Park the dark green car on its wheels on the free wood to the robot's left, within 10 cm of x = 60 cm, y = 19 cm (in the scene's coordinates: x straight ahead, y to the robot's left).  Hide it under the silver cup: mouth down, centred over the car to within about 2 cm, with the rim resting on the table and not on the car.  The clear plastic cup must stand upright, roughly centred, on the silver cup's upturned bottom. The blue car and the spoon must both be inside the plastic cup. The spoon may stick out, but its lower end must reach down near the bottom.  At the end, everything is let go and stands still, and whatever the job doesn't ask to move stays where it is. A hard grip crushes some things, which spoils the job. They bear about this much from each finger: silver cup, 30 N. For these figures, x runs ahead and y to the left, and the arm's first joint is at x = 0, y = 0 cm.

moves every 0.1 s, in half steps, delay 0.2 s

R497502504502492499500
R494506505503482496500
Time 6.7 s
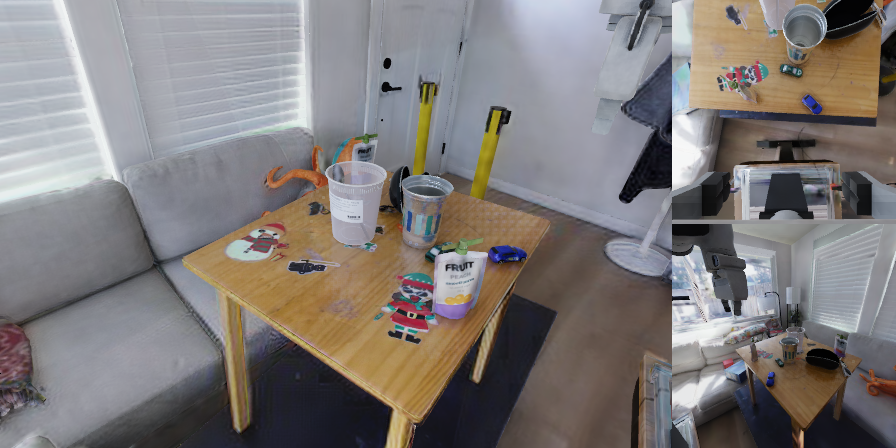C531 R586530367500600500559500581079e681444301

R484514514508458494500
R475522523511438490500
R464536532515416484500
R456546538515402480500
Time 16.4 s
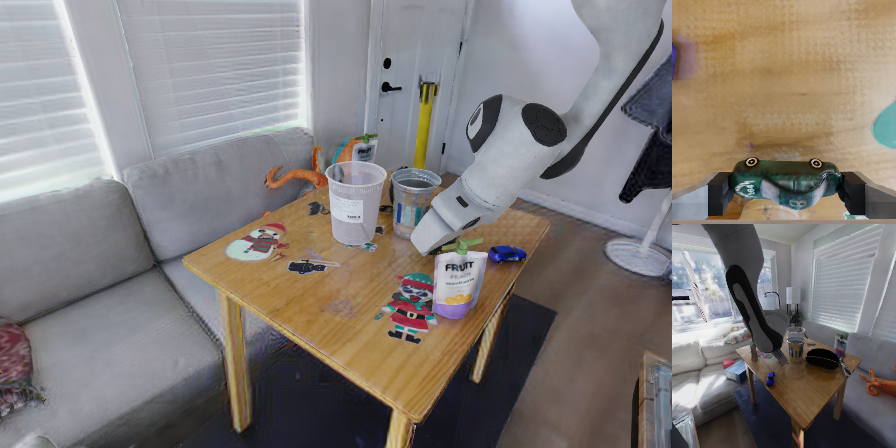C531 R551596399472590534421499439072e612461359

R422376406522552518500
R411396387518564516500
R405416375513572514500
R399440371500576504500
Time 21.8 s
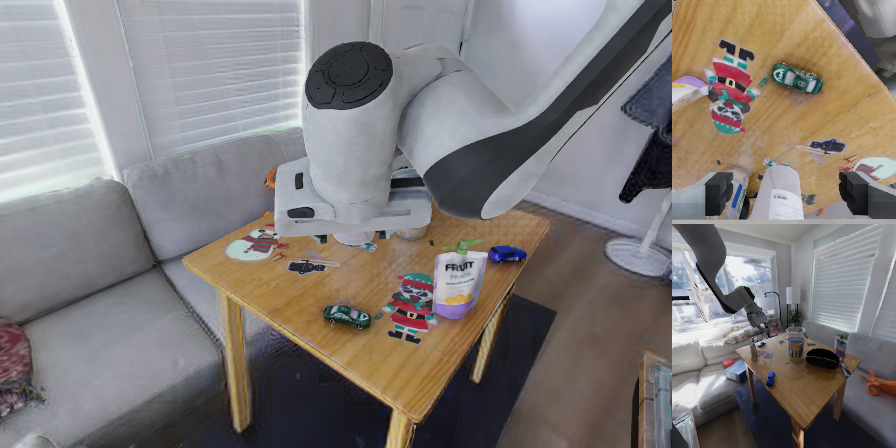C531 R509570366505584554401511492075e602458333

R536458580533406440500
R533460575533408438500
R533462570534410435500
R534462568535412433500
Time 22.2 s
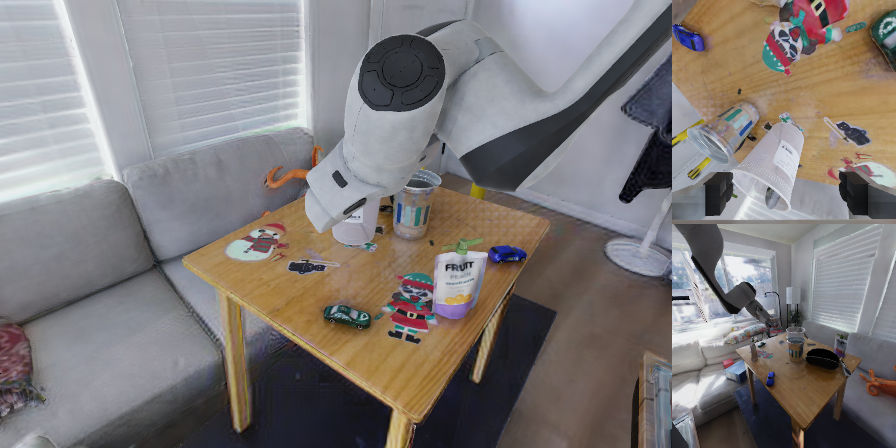C531 R515563380499573569422543454075e608453334

R534464562535414430500
R534466557536416427500
R536470552538418427500
R537472549539418424500
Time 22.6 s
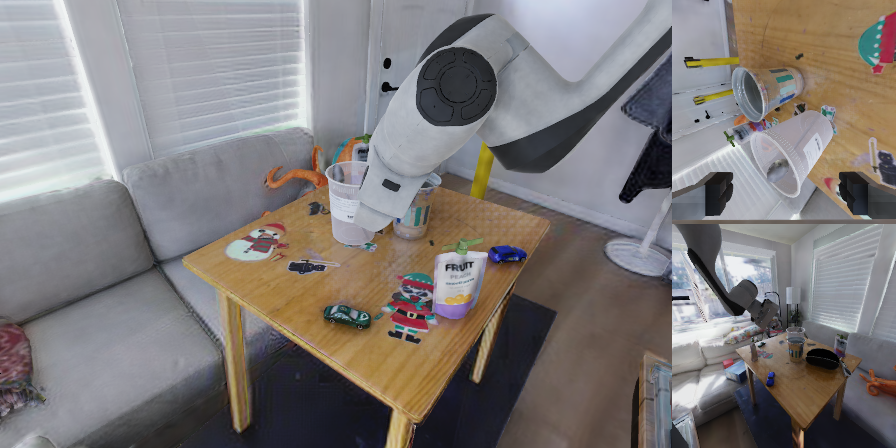C531 R521558391489562578468572439075e614450335

R538476544541422423500
R539478541540424421500
R539480537542426420500
R540482534544426420500
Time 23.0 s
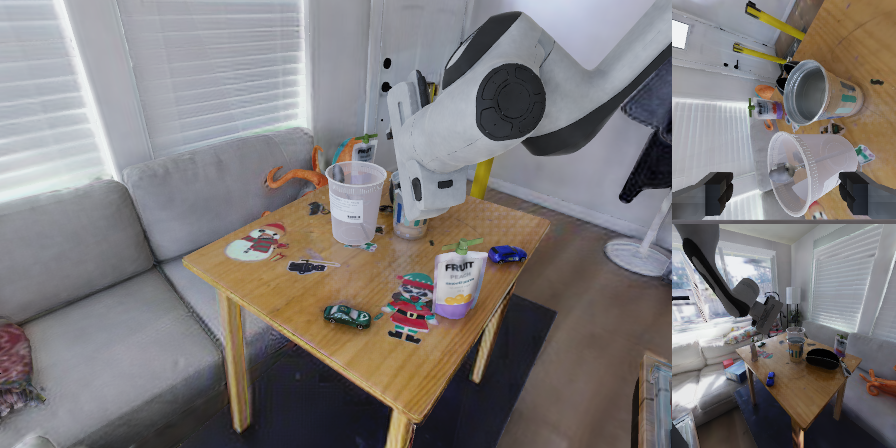C531 R527556398477552582523585452075e618447335

R541486531546428420500
R544490528546428420500
R544496523548430420500
R545498521548430420500
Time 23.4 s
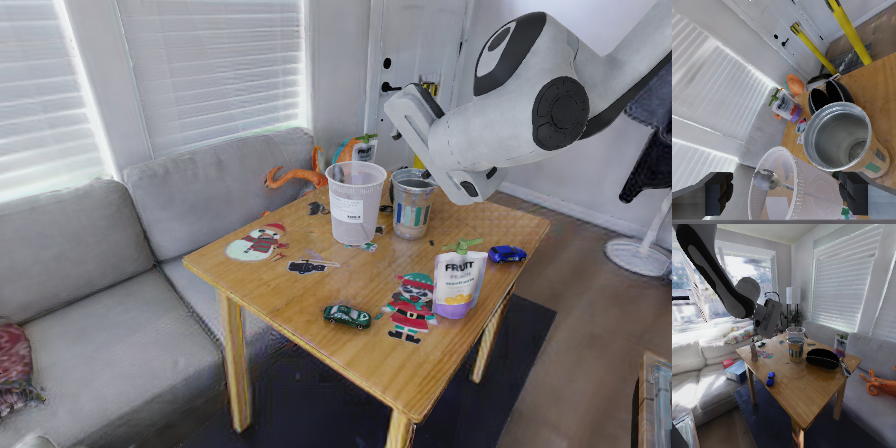C531 R535555403466546582568572488075e623445335

R544506519550432423500
R543514517551434425500
R537528513544442435500
R529540510540452444500
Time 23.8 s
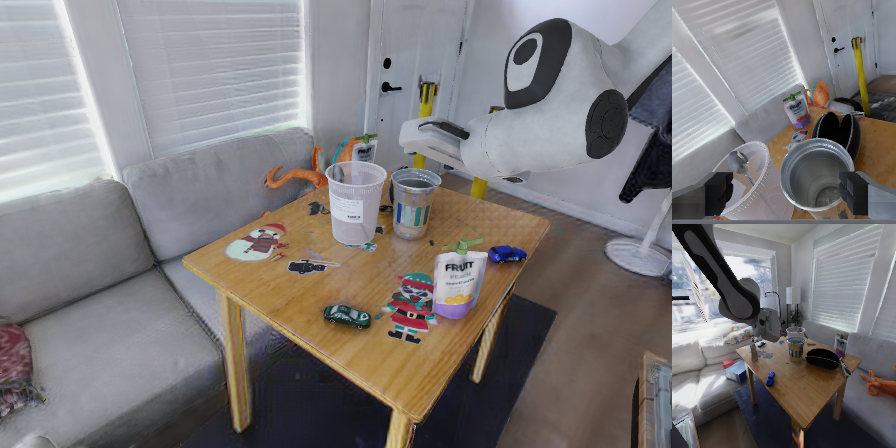C531 R543557406456544578588537530075e626444336

R513540509529466462500
R498540510522476476500
R486528513516486488500
R479518517513492494500
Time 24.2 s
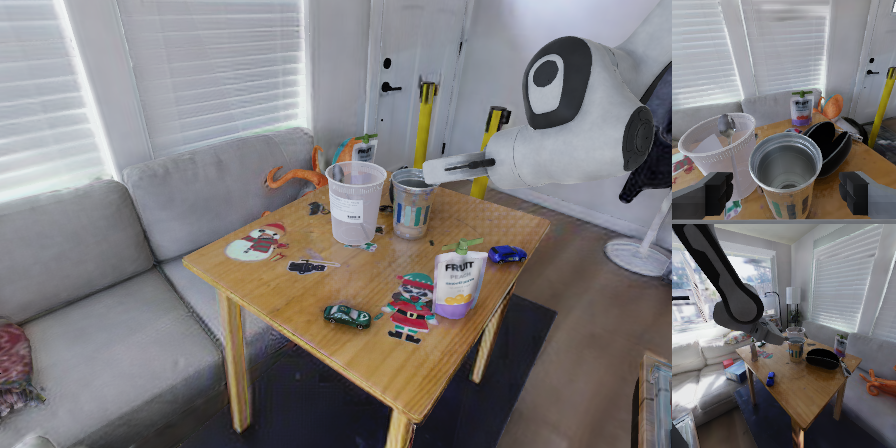C531 R550563405450545574585507553075e627444337

R477508517512494497500
R475502518511494499500
R475498516512494501500
R475498516512494501500
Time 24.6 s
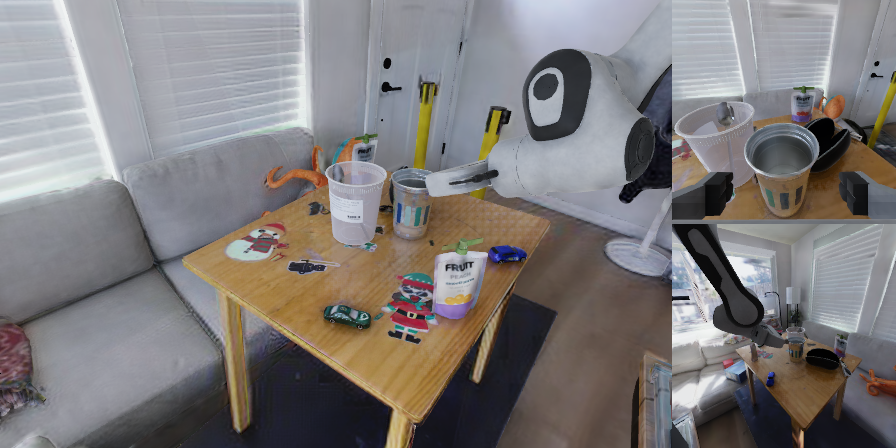C531 R552566405450546573583503555075e625445338

R476500514509496500500
R478504510
R482504504
R487504502
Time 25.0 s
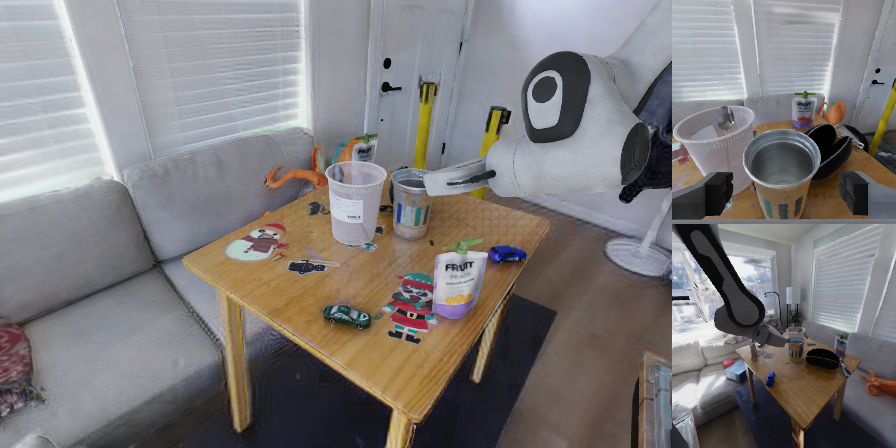C531 R550565407449543575583500556075e624445338

R493502499
R499498498
R502496499
R504496498
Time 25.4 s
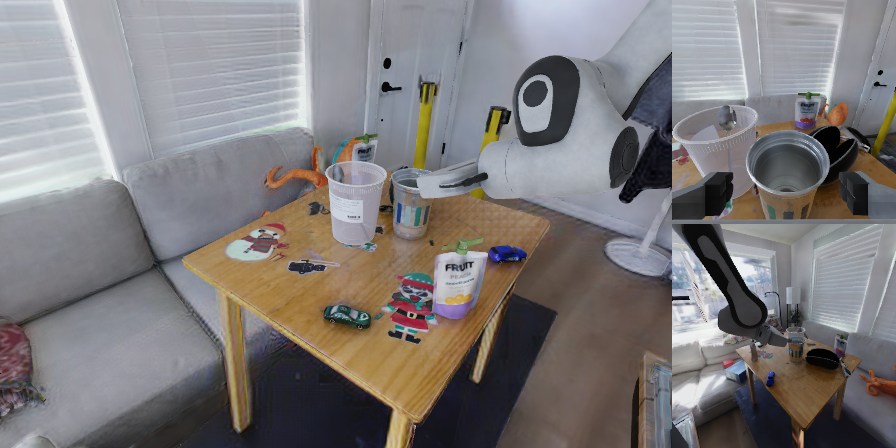C531 R548566407448542574582500557075e622446339

R504496498
R504496498
R504496498
R504496498
R504496498
R504496498
R504508500
R504518500
R503550501
R502580504
R500614504
R494638507
R486638513
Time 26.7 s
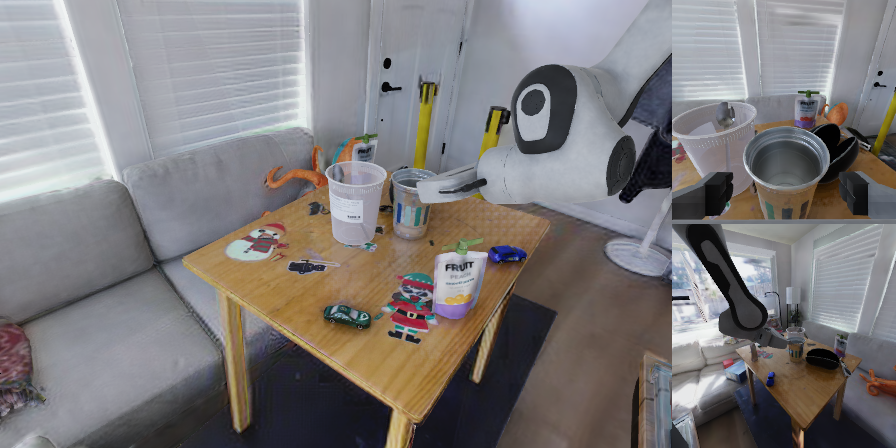C531 R549570408448541575582499557075e619448340

R477630522
R471604527
R468584531
R469558532
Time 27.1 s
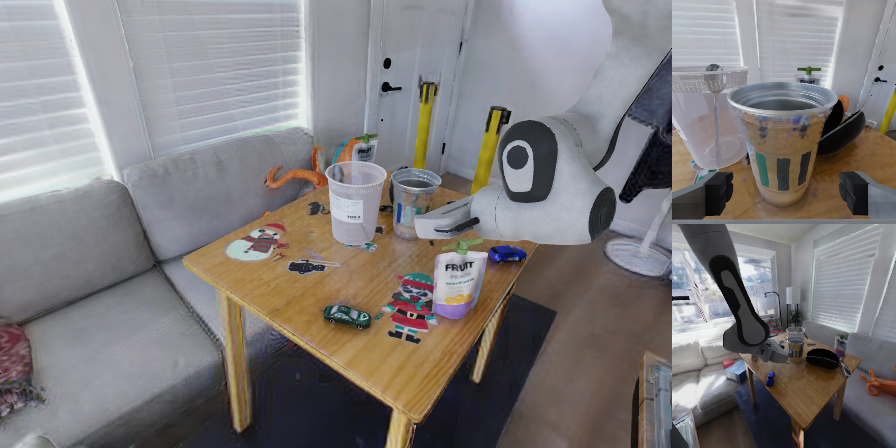C531 R549587409449542575582499557075e608457345

R471540532
R476528529
R481520529
R485518529
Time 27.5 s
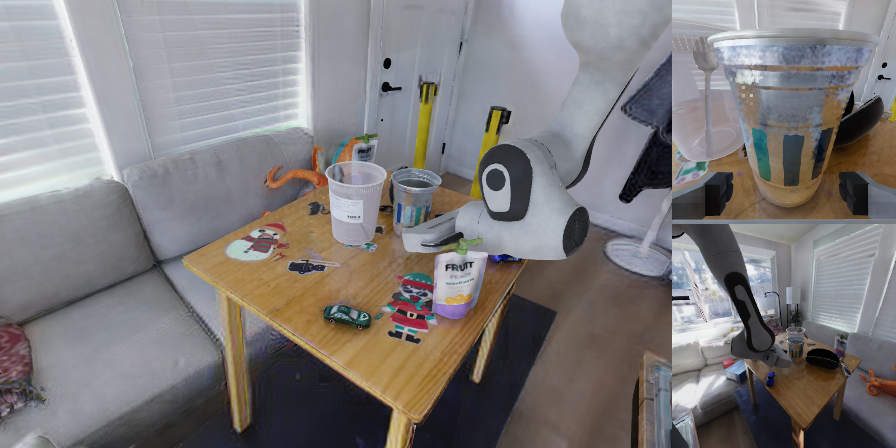C531 R545594412448541575582499557075e601464348

R489518532
R492520530493502499500
R493522528493502499500
R494522525493502499500e484520508
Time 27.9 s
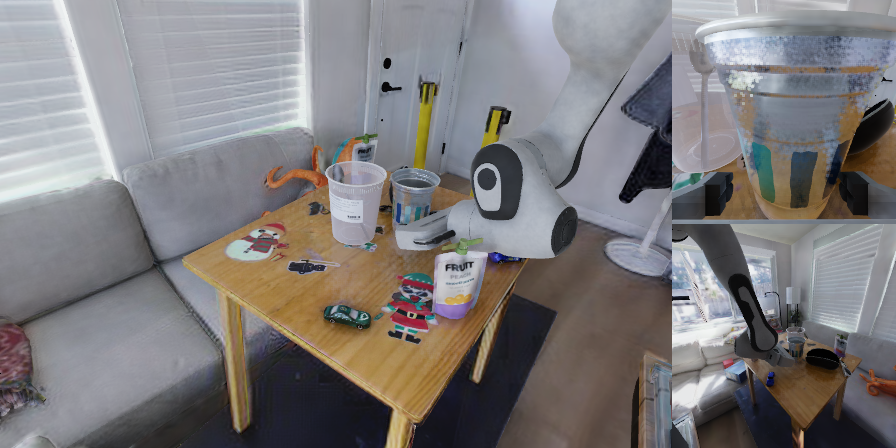C531 R542594414448540575582499558075e600465349

R497520521e484520503
R497520517
R496520511
R496520506
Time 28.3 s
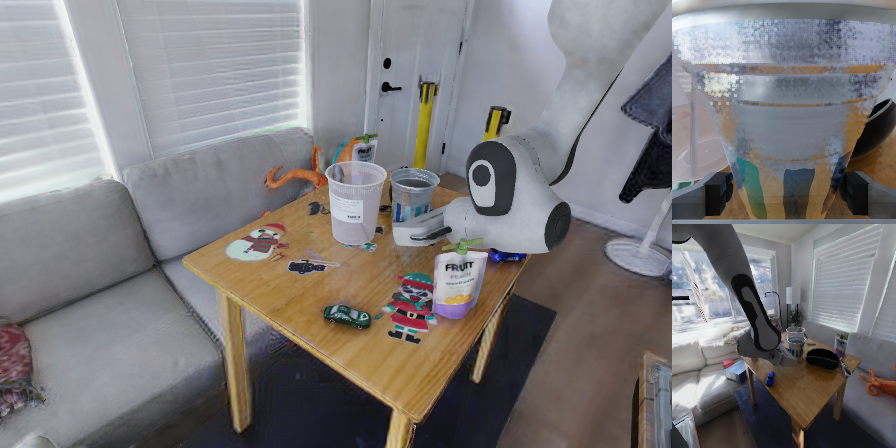C531 R542595417448541575582499557075e600466350

R495520504
R498518505
R496516506
R497512504
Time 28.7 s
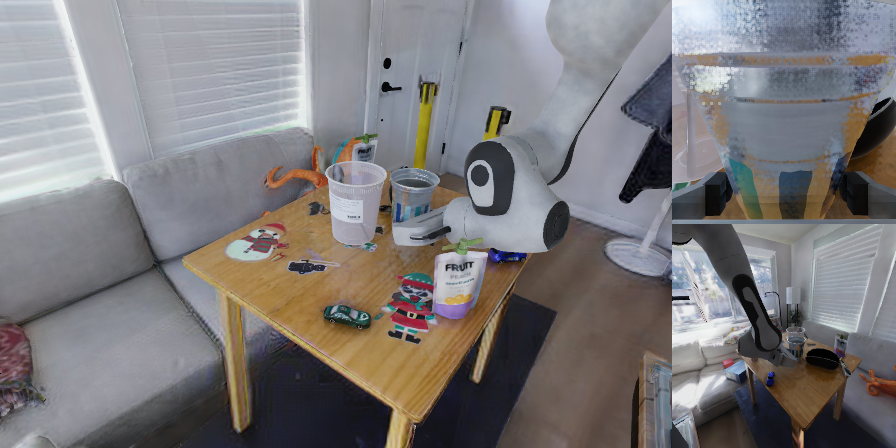C531 R542595417448542575582500557075e599467350

R496506502
R500502500
hold
R502496499
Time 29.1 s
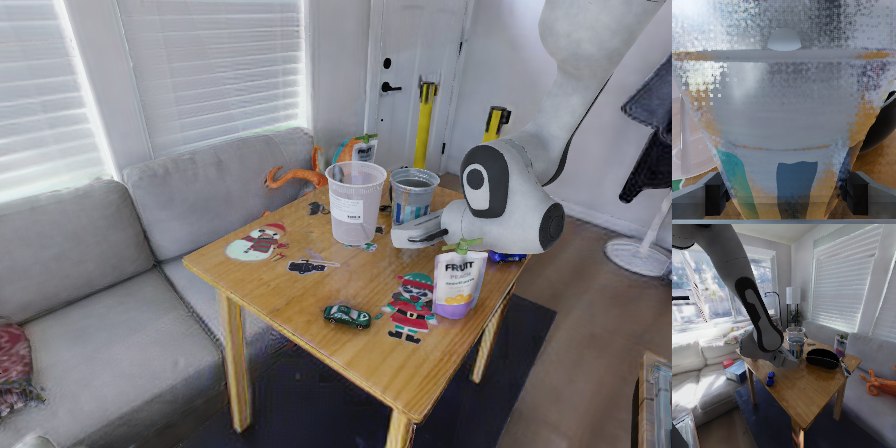C531 R541597418448543574582500557075e598468350

R502496499
R502496499
R502496499
R502496499
R502496499
R502496499
R502496499
R502496499500500500492
R502496499500500500492
R502496499500500500495
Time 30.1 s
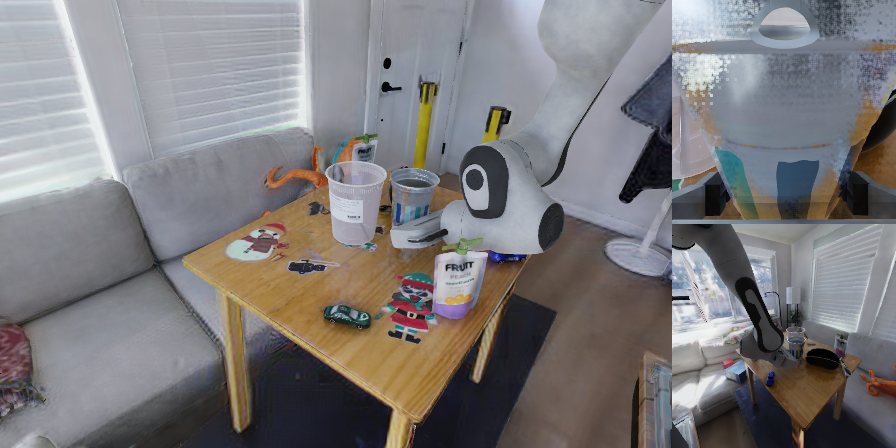C531 R541598418448543574582500557074e597469350

R502496499
R502496499
R502496499
R502496499
hold
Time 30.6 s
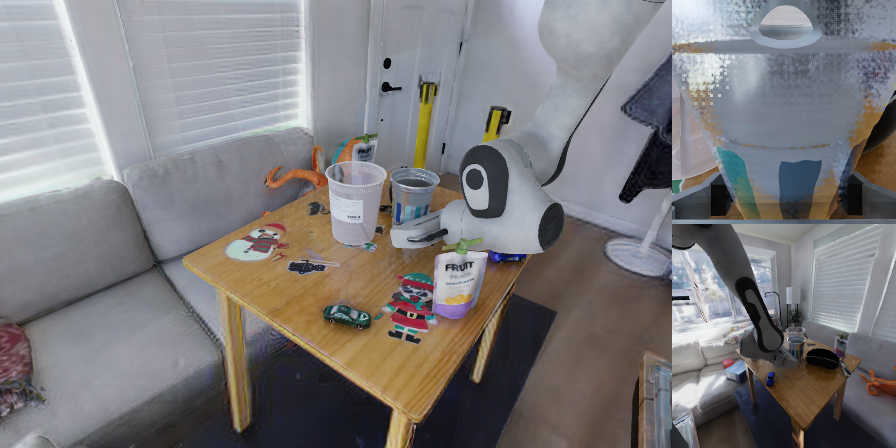C531 R541597418448543574582500557069e598468350

hold
hold
R504500498
R504500498
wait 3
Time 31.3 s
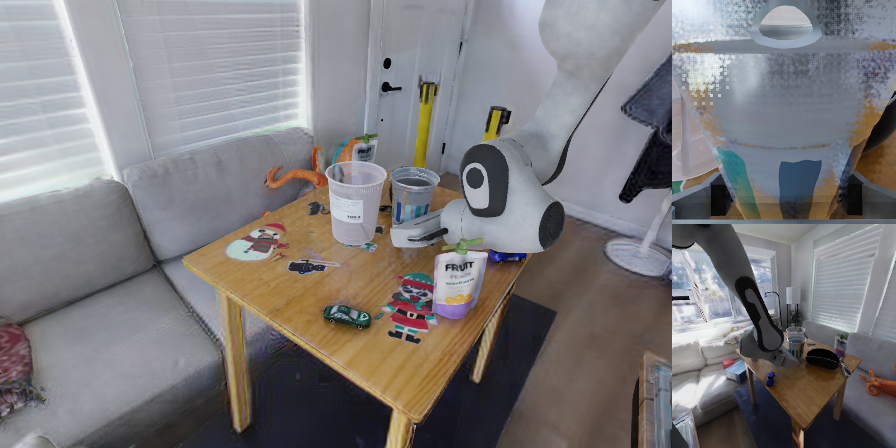C531 R541597418448543574582500557069e598468350

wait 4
R500494500
R500486500
R501458497
R503434492
R506394484
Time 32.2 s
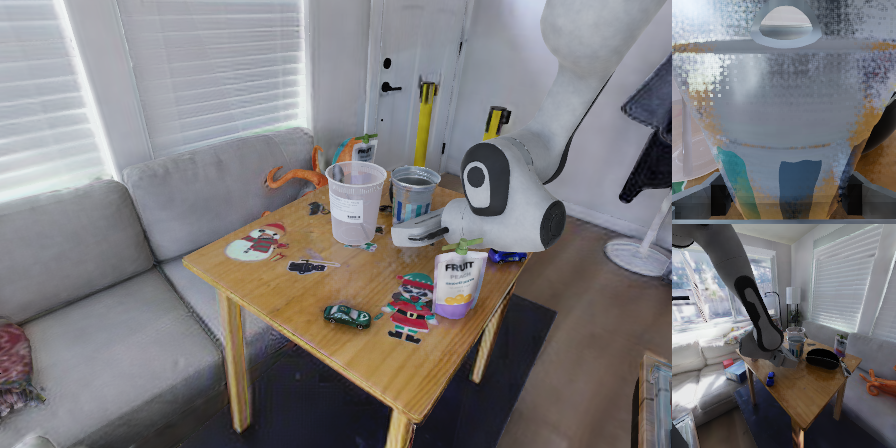C531 R541596418448543574582501557069e599467349

R508362474
R510332464
R510314455503502501500
R494316459502508513500
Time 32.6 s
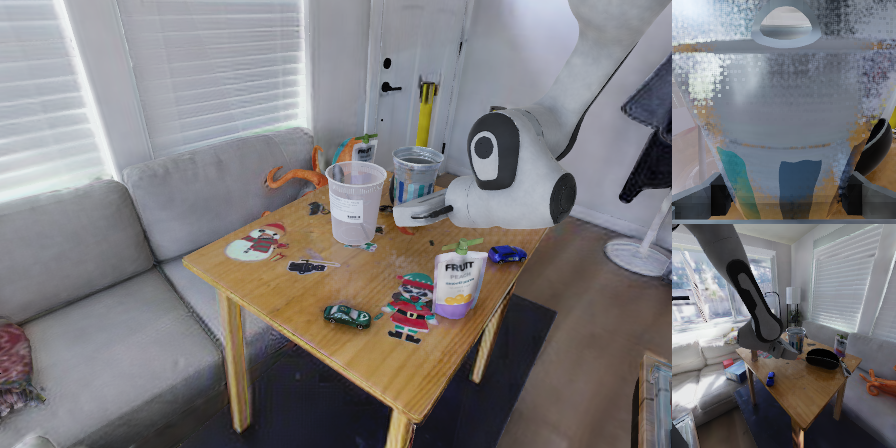C531 R541583417448543574582501558069e606459346

R478326462500514522500
R440354475496522544500
R409380490495528560500
R377412498493534579500
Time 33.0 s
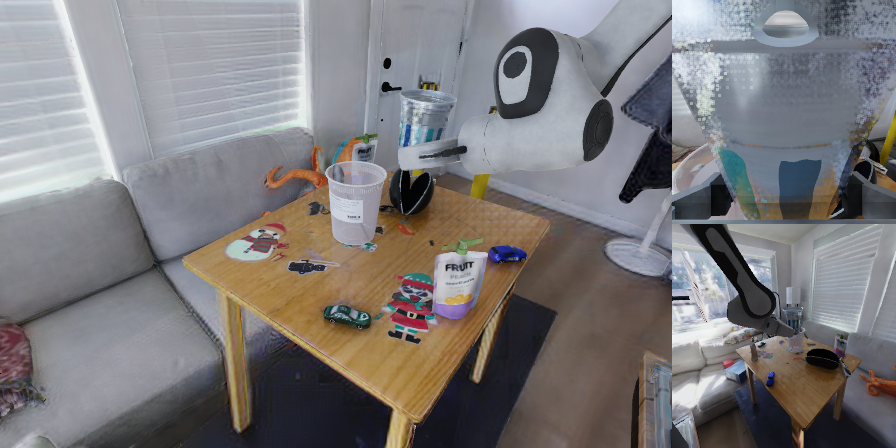C531 R539555413446537575583507556069e622446338

R353434503491536593500
R343454499488534601500
R342470498485532604500
R350484491483528605500
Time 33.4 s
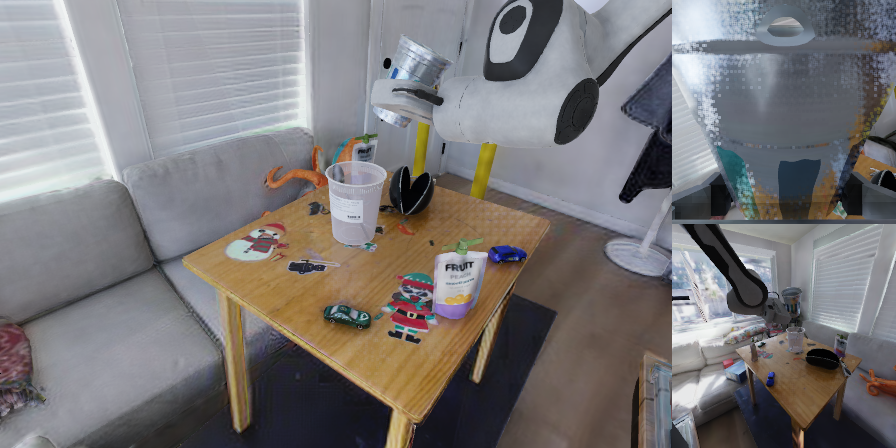C531 R525536411446517583580541543069e624444334

R360490485484526607500
R374498473485522609500
R386502465485520609500
R403512453488518610500
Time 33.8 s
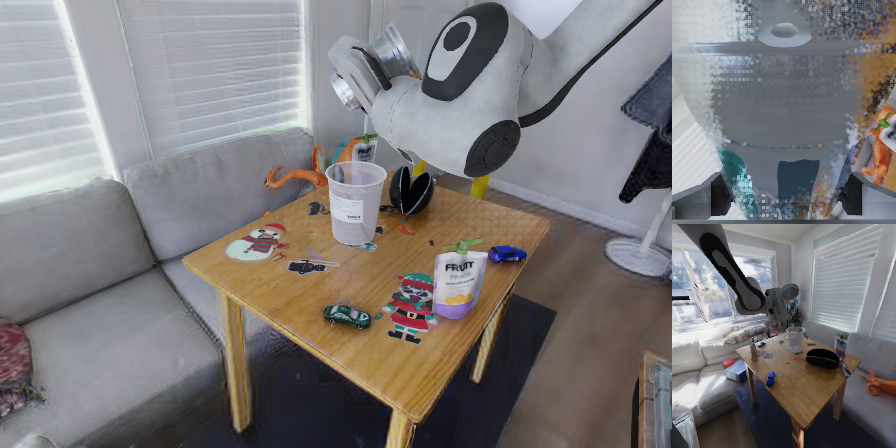C531 R506528408453494588550581532069e612450334

R415520447488518610500
R432532437490518611500
R447542430490516611500
R464556420495516611500
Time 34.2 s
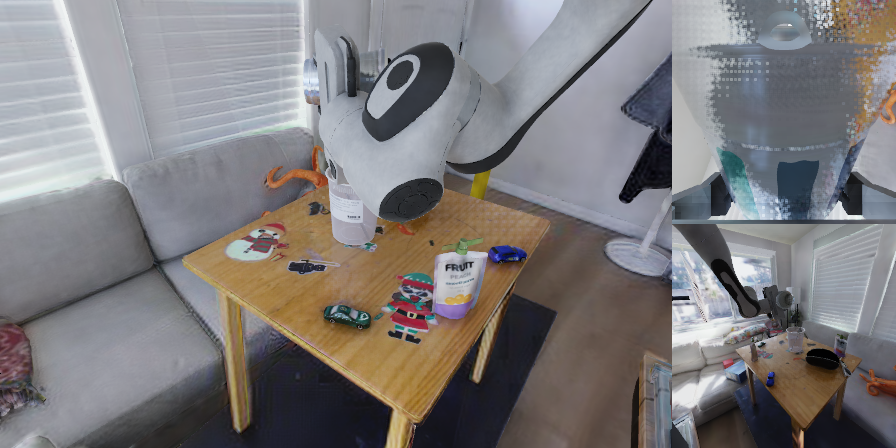C531 R495525400467476591500597525069e600459332

R479566413498516612500e407618458
R498580403502516612500e410626450
R512590395506516610500
R529604384513518607500
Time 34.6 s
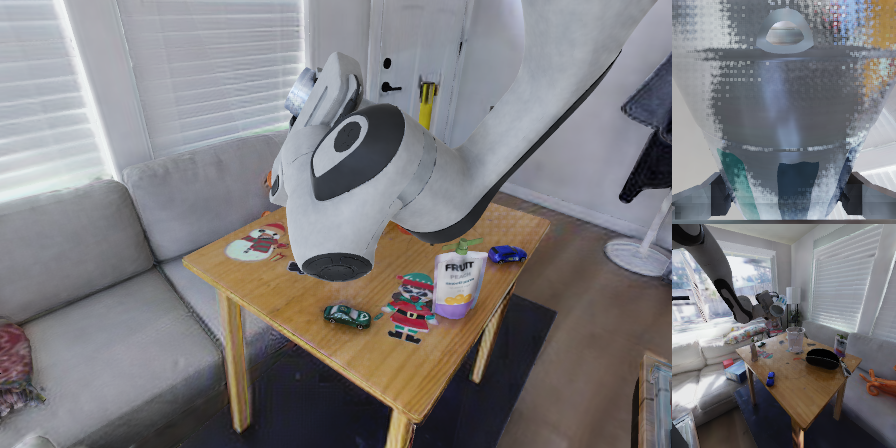C531 R491529388488464593448582525069e589471328

R544616377516518603500
R554632381520520594500
R561644385522520585500
R553648406518520567500
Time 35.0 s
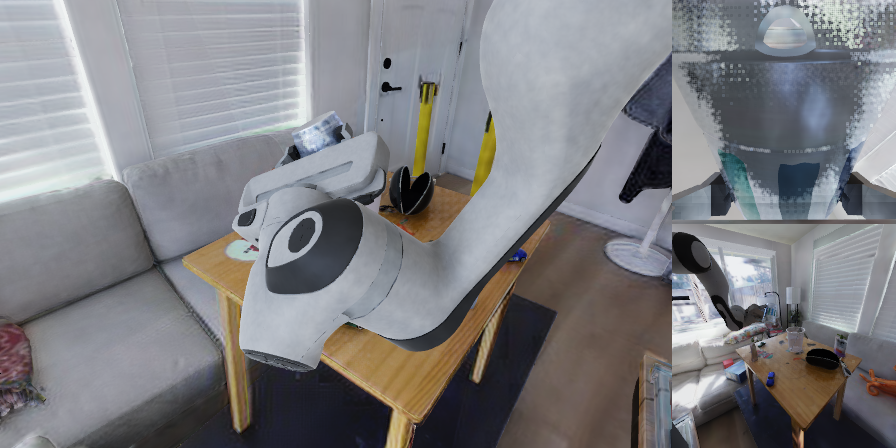C531 R497539370513458590414540531069e580486320

R546648425515518550500
R531624452509518533500
R522602472503516521500
R513570485498516514500
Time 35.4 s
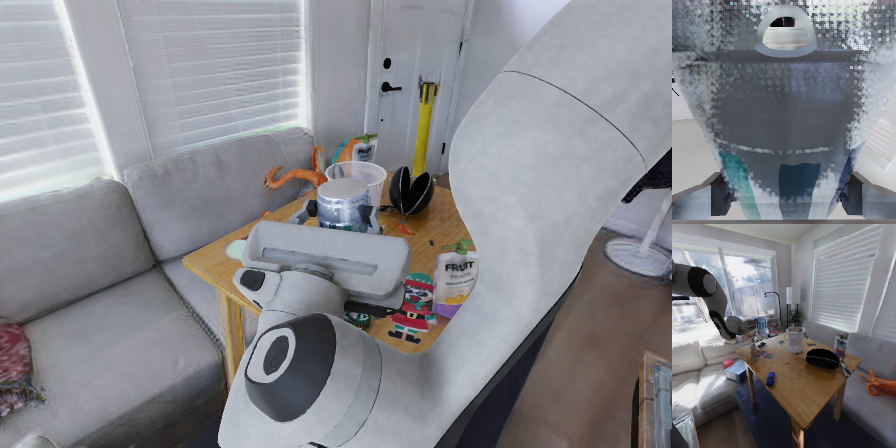C531 R505557356529455585407507536069e574503314

R511546490496514511500
R511530490494514507500
R513524490494512505500
R515524489494512505500
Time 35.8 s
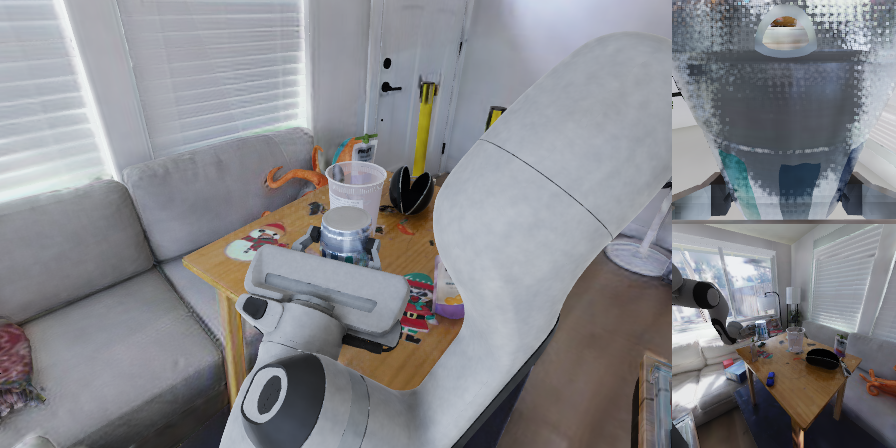C531 R505564355533455583407501538069e573513313

R515528489495510503500
R510524489497508504500
R506520490499506503500
R502512495
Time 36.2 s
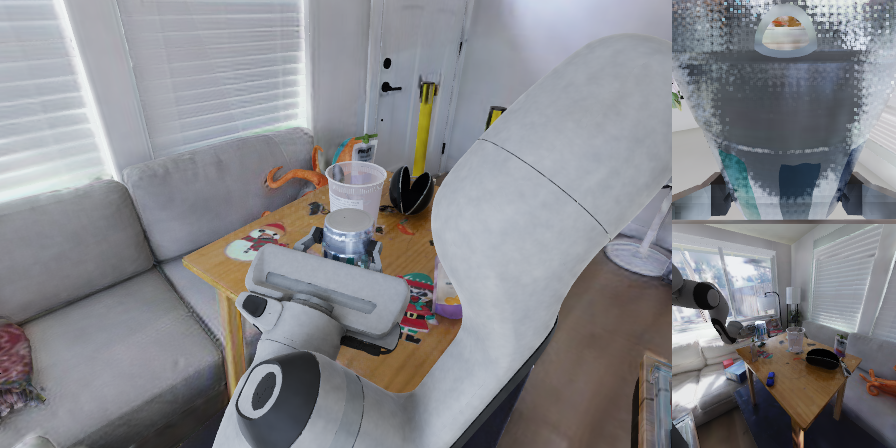C531 R506565354536457582409501541069e573514313

R500504500
hold
R499494503
R499494503
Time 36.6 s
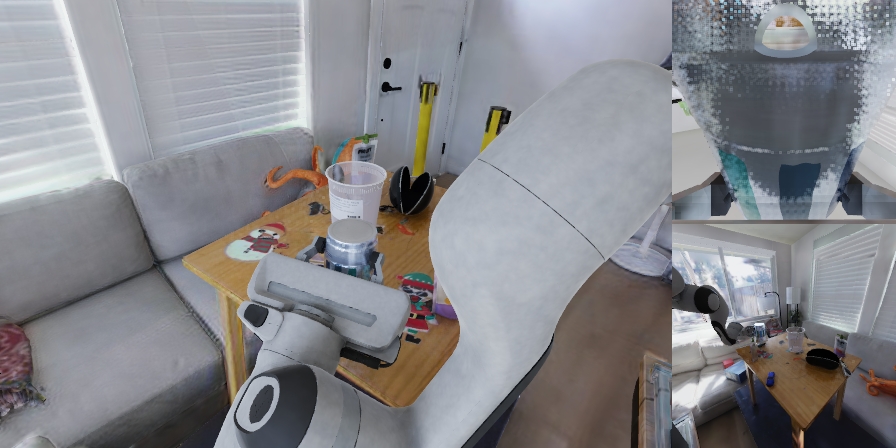C531 R507568353539457582410500543069e573518312

R501496502
R501496502
R501496502
R501496502
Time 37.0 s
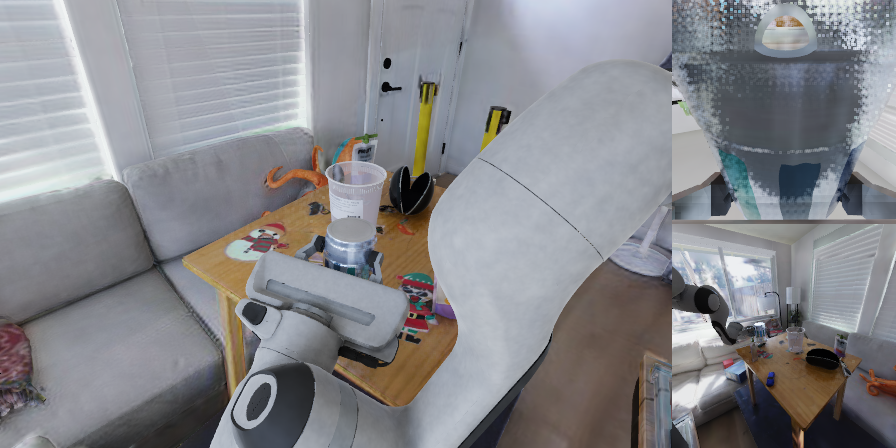C531 R507568353539457581410499543069e573518312

R501496502
R501496502
R501500502
R501506502
R500516500
R500526500
R499538498
R499546498
R497548499
R495548498
R492540497
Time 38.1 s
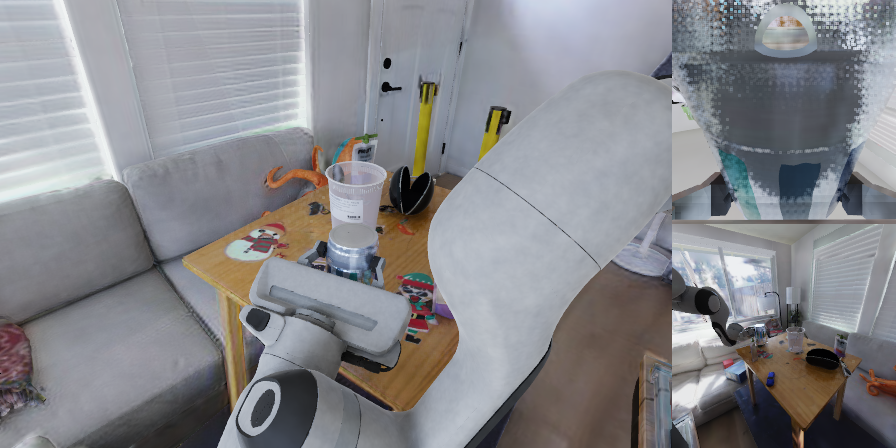C531 R508571353539457581410501543069e573520312

R489532496
R489522496
R489516496
R489512496
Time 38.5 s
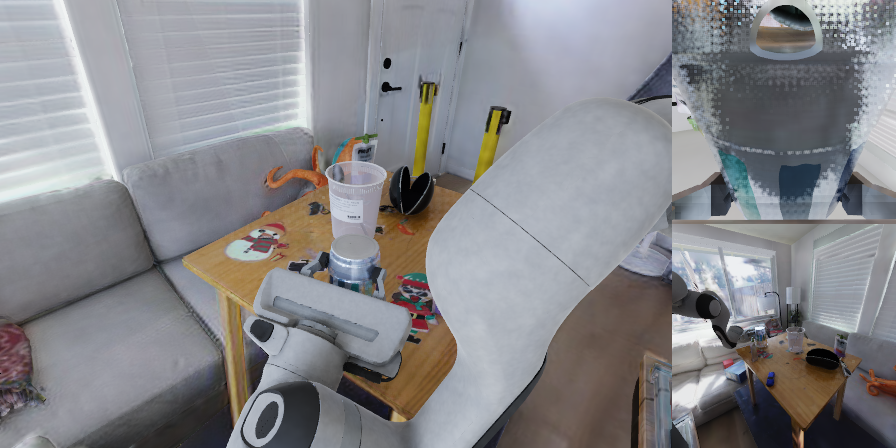C531 R508575353539457581410501544069e573524312

R489512496
R489512496
R490512498
R493510499
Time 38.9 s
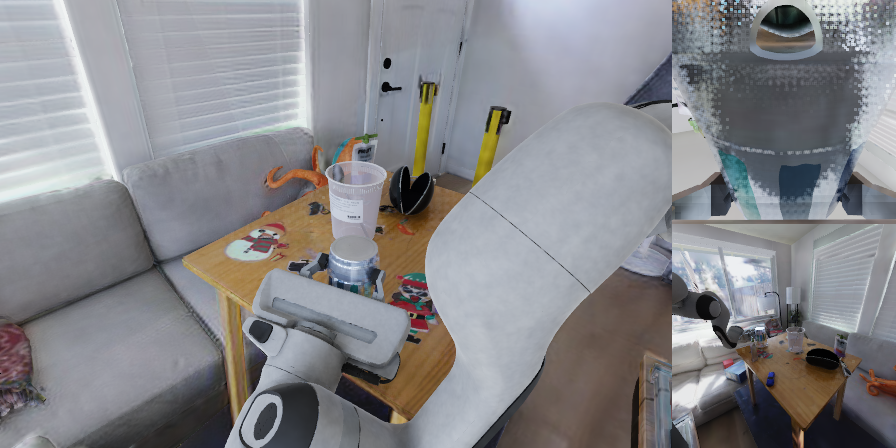C531 R508575353539457581410500544069e573525312

R494506501
R495500503
R495496503
R496494502
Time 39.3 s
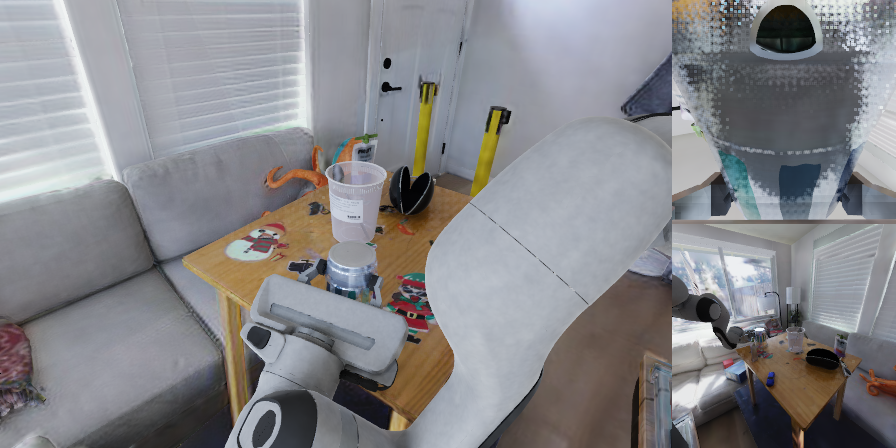C531 R507577353539458582410499543069e573527311

R496494502
R498496501
R498496501
hold
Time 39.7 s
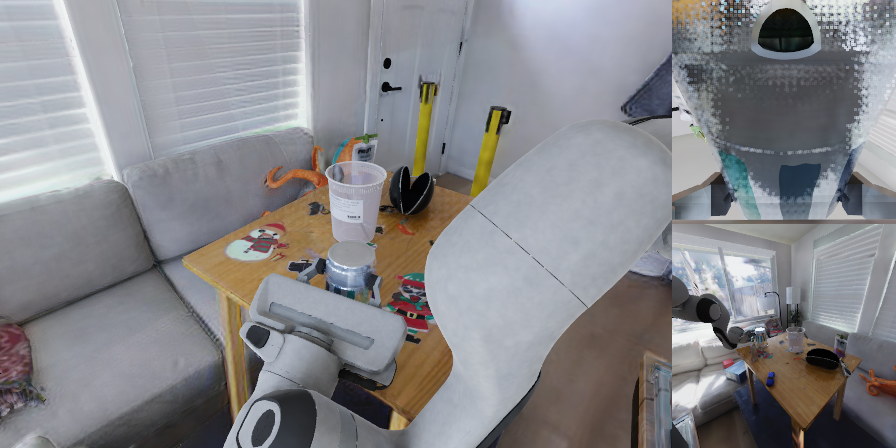C531 R507577353540458582410499543069e573528311

hold
hold
hold
R500498500499498498510
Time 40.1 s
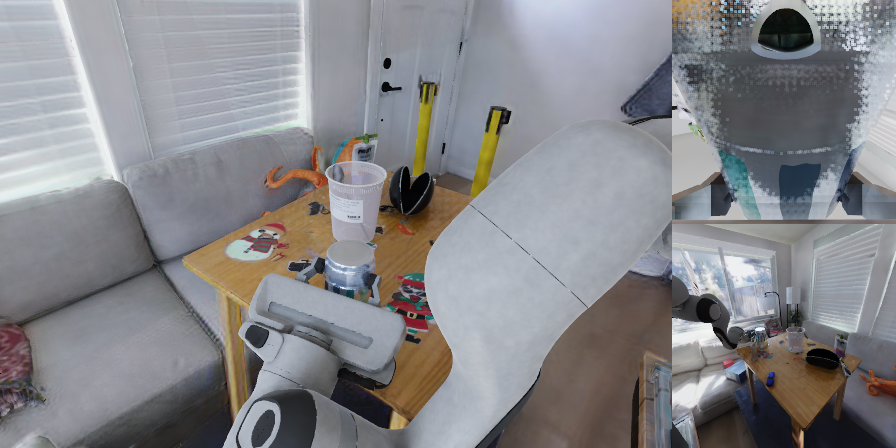C531 R507577353539457582410499543069e573528311

R500498500499498498510
R502498499499498498507
hold
hold
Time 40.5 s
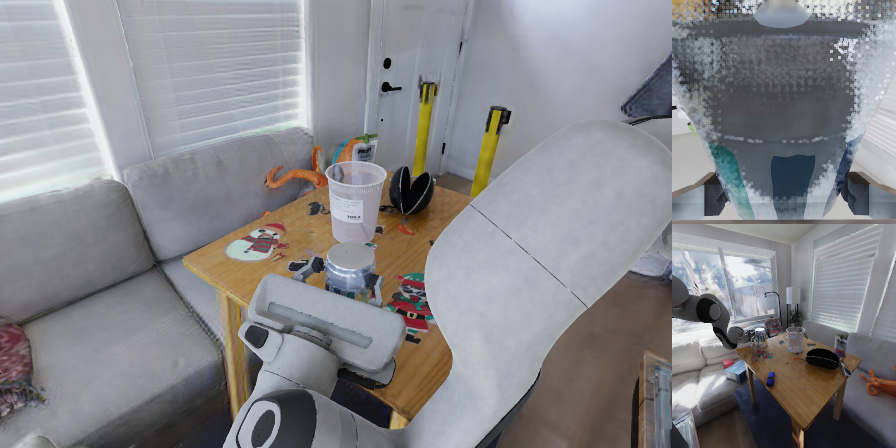C531 R507577353539457582410500543076e573527311

hold
hold
hold
R499498498
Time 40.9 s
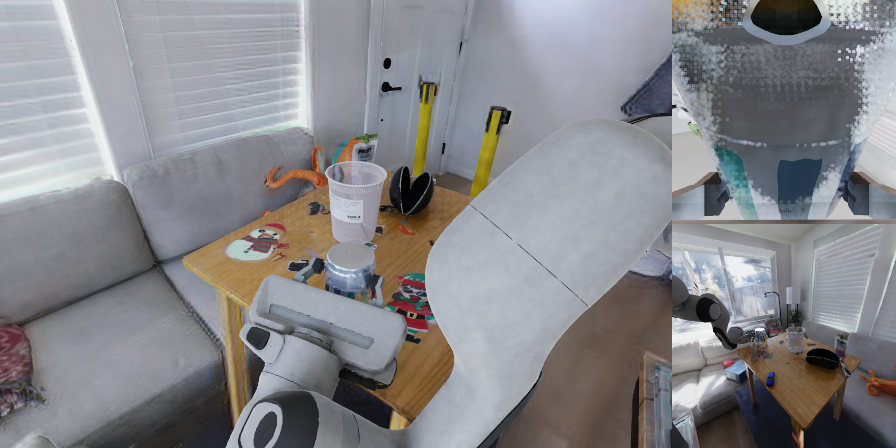C531 R507577353538457582409501542076e573527311

R498498496
R496494486
R492490477
R486468467499502503500
